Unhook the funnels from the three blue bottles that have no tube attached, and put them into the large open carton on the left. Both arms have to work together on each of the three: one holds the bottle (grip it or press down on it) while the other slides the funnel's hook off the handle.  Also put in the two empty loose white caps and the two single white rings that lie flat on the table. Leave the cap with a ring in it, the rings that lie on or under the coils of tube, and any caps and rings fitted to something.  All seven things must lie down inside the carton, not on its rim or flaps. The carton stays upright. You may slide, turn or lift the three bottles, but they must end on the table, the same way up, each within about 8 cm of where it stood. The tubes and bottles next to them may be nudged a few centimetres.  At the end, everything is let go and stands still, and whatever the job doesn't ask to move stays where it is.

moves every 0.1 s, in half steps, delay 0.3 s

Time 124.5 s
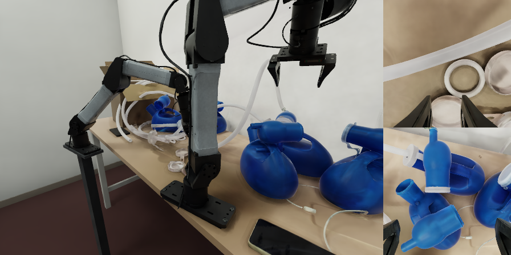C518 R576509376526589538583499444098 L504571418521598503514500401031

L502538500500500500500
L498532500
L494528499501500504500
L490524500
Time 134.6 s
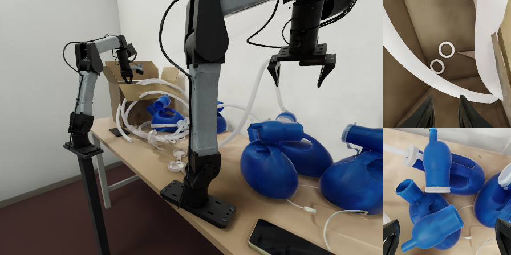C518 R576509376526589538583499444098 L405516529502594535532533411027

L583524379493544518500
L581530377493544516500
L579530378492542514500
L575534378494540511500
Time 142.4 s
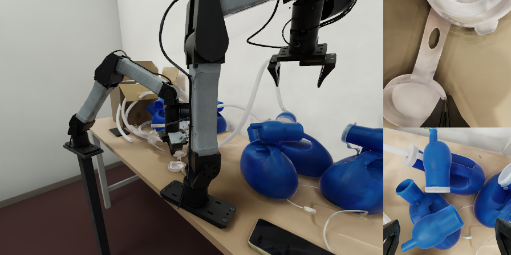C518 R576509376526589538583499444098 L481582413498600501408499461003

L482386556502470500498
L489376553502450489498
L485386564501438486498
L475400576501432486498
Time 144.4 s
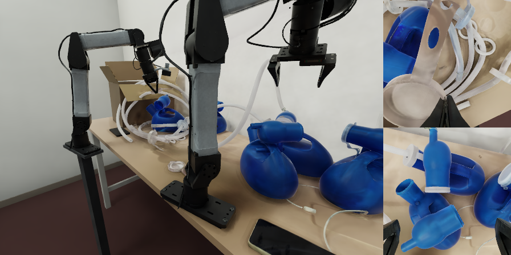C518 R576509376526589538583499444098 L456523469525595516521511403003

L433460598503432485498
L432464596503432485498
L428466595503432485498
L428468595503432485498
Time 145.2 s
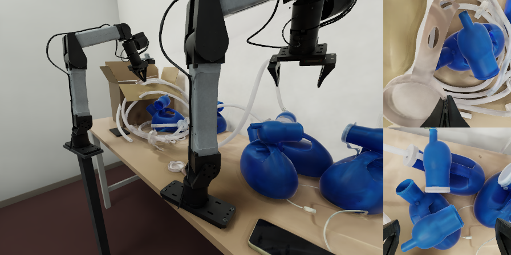C518 R576509376526589538583499444098 L435510497526591534579500439003

L427502603497432486498
L427504603497432484498
L425512603499432484498
L426516607499430482498
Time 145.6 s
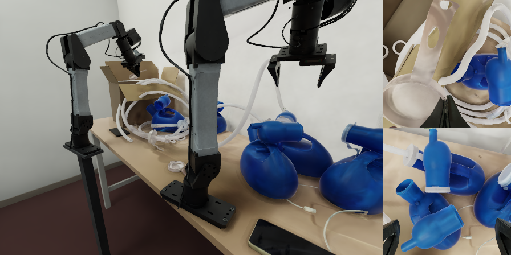C518 R576509376526589538583499444098 L424505511522588543595492469003

L426528607499430482498
L427532613501430482498
L425540609502430479498
L424544608502430479498
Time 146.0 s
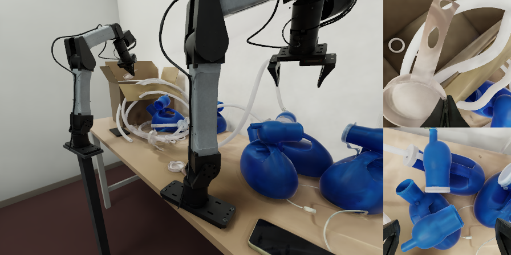C518 R576509376526589538583499444098 L412504524515587547598482502003

L429554599504434479498
L438564593503438481498
L451576578501444484498
L461588566497450486498
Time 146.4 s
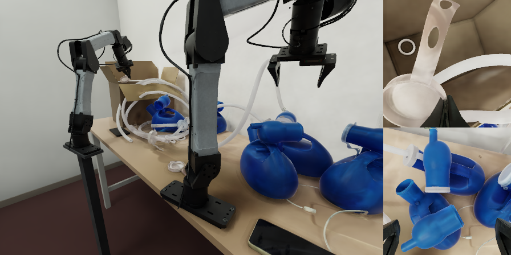C518 R576509376526589538583499444098 L401509537508586550589471535003

L470596548494460489498
L474592537493466493498
L478580524492476499498
L481566516492484503498
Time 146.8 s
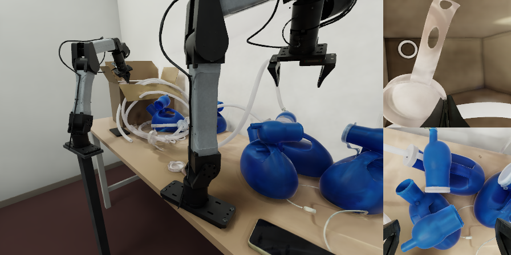C518 R576509376526589538583499444098 L396517545505586550574463556003

L480550514495490505520
L480540514495492507520
L480530514497494507515
L480528514497494507500
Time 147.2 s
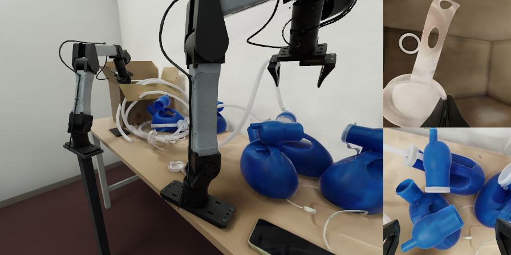C518 R576509376526589538583499444098 L395526546504589546567463564005

L480528514498494509500
L480528514498494509500
L482528511497494507500
L487526508497496505500
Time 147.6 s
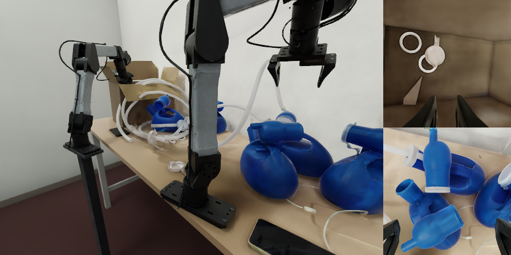C518 R576509376526589538583499444098 L395527546504589546567463565021

L492514503
hold
hold
hold
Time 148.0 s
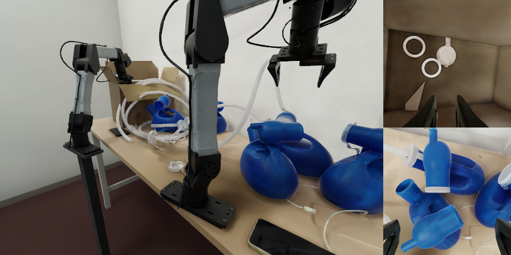C518 R576509376526589538583499444098 L393531548500589545566466567021

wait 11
L507476480499510504500
L514454463496518509500
L530424440498528513500
L543398427503536516500
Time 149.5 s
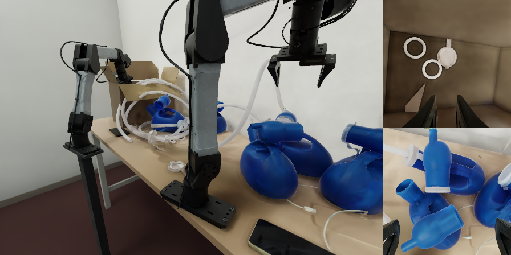C518 R576509376526589538583499444098 L392531548500589545566467567021

L566396406507542517500
L576402396507542517500
L585426387507544517500
L591444386507542517500
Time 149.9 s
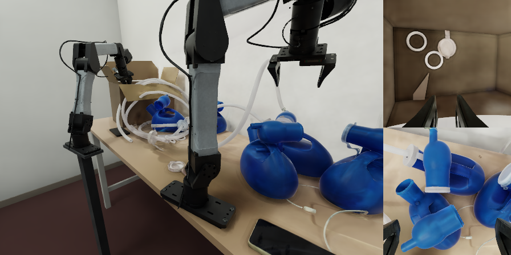C518 R576509376526589538583499444098 L397522541501590544575470559021

L593472385507542517500
L595496385505540515500
L593520387503540516500
L594528393503538516500
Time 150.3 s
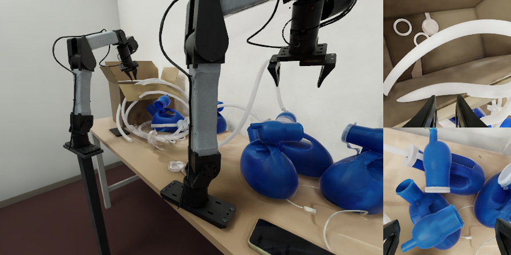C518 R576509376526589538583499444098 L414510524508587548588471538021

L595534395505538513500
L595534397506536509500
L593538395505536507500
L593538395507536507500
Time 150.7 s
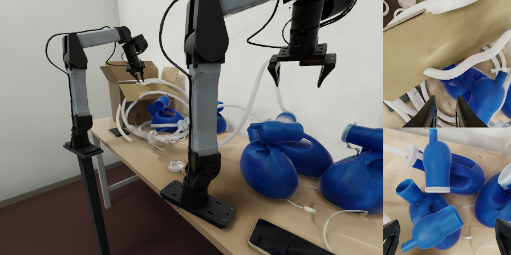C518 R576509376526589538583499444098 L431513503513589544597479513021

L593540395507536505500
L592542394507536505500
L592548394505536505506
L594556391505538507506
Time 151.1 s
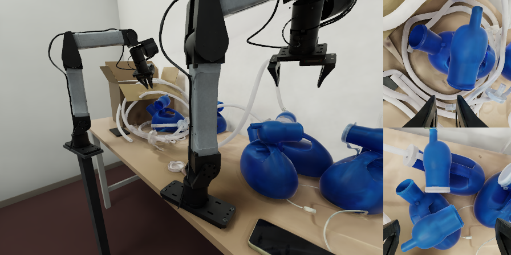C518 R576509376526589538583499444098 L447521483518590540598485488021

L593568389506538509505
L593572387506538509500
L591570388506538509500
L589570386507538507500
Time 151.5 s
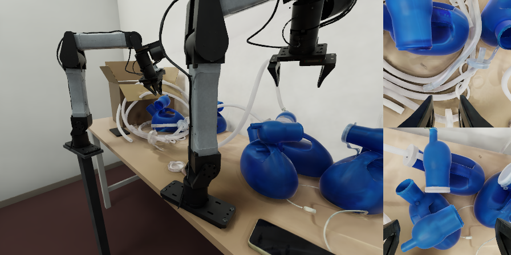C518 R576509376526589538583499444098 L464529460526590535592489462028

L588568384507540507500
L590562382507542503500
L592560383508544501500
L592560383508546499500
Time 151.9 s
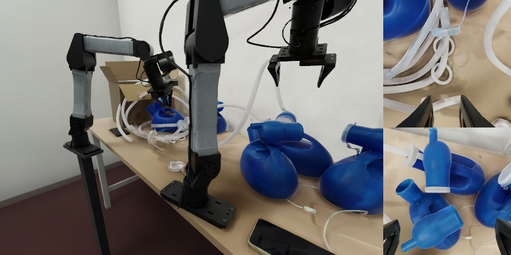C518 R576509376526589538583499444098 L476541439527591530581495442028

L585560389506544499500
L582560393506544501500
L571556410506540501500
L564554419504536499500
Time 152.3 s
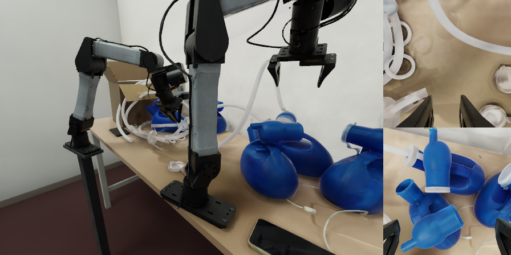C518 R576509376526589538583499444098 L488552420532591525566498425028

L549550436502530502500
L545544447502526500500
L534534461502520500500
L523530471500514502500
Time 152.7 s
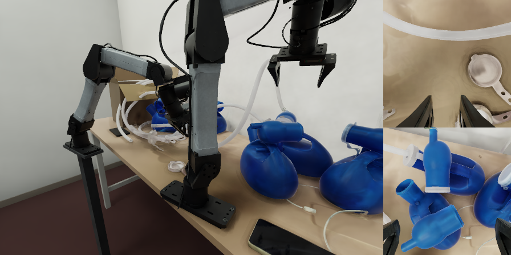C518 R576509376526589538583499444098 L497561407535591521552500415028

L516518479500510502500
L514512485500508500500
L510510488500506500500
L508510488
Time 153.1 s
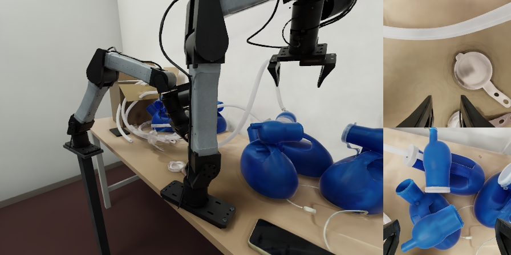C518 R576509376526589538583499444098 L500565404536591520547501412028

L506510489
L506512489
L506510491
L505508493
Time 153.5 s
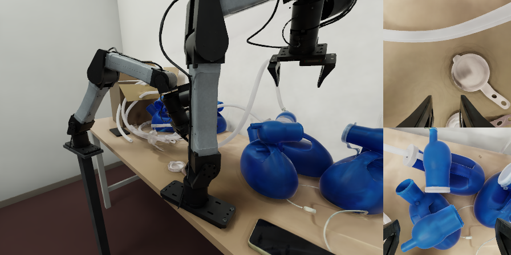C518 R576509376526589538583499444098 L501565403536591520546501411028

L503502495
L502498498
hold
hold
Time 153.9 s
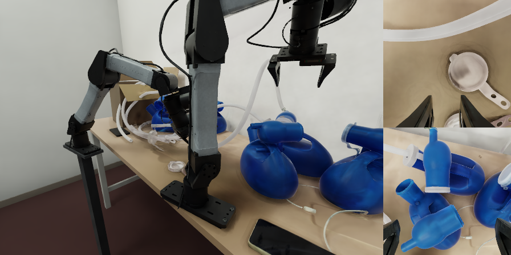C518 R576509376526589538583499444098 L501567402536591519544501410028

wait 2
L505528505500476500500
L510556508500454498500
L518570507500460498500
L516572507502476500500
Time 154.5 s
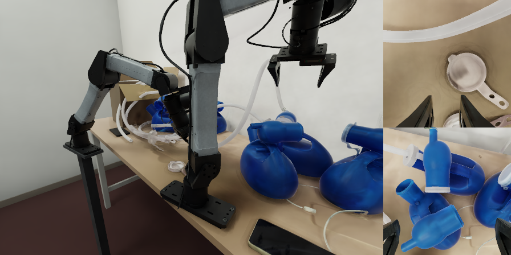C518 R576509376526589538583499444098 L502566402536591519545501410028

L514550512502490498500
L517530513503494495500
L511520516503494495500
L501524518504496501500
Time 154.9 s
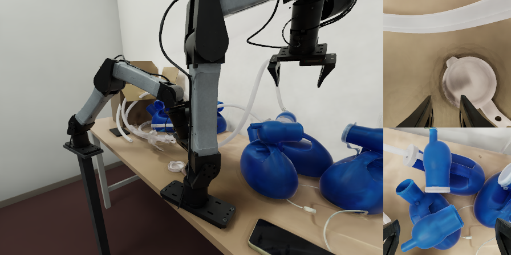C518 R576509376526589538583499444098 L504577401532592522555501417028

L495524517505496503500
L491524518507496505500
L489520518505496505500
L489520518505496505500
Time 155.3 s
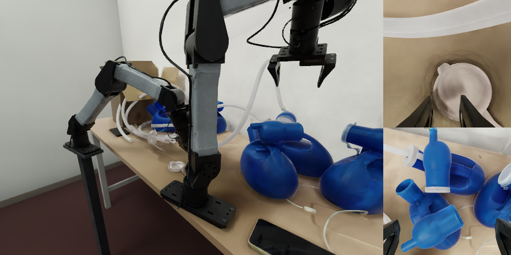C518 R576509376526589538583499444098 L506579400535591521555498417028

L489518518505496503500
L489516518505496503500
L489516518505496505500
L491512518505496505471
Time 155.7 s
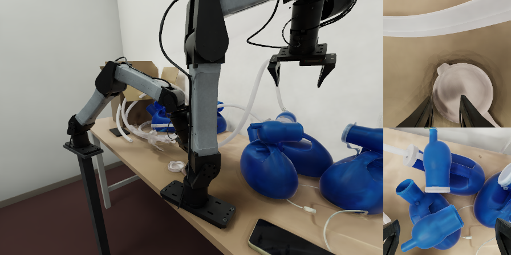C518 R576509376526589538583499444098 L506580400535591521555498417028

L491510518505496503471
L493510516505496503488
L490512514505496505500
L490512512505496505500
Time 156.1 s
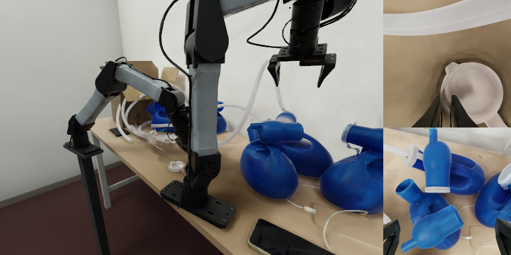C518 R576509376526589538583499444098 L506580400535591522556499417007

L490510510503498504500
L491510508
L493510505
L493510505
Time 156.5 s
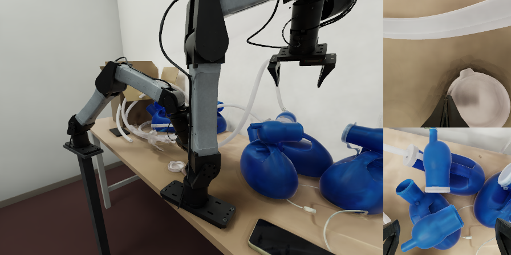C518 R576509376526589538583499444098 L506580401535591523556499417002

L493510505
L493510505
L493510505
L493510505
L493510505
L483486509502498510499
L474460513505498513499
L456428537508490513499
L452398549509482506499
L442370570510476498499
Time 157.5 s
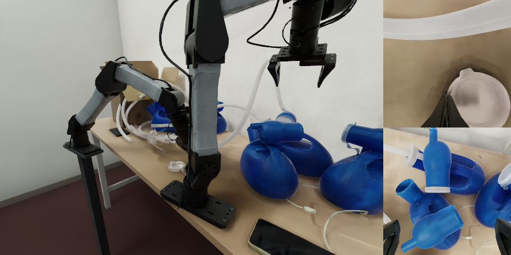C518 R576509376526589538583499444098 L505580402534591524557501418002

L431342588511472494499
L422338604513472494499
L419350611513472495499
L411372614514472499499
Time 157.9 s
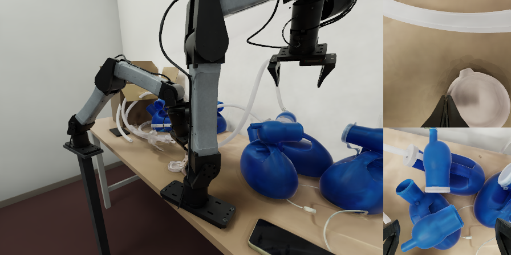C518 R576509376526589538583499444098 L495571413521592534564513424002

L405386613515472503499
L403390613517474503499
L403388612517474503499
L401388612516476501499
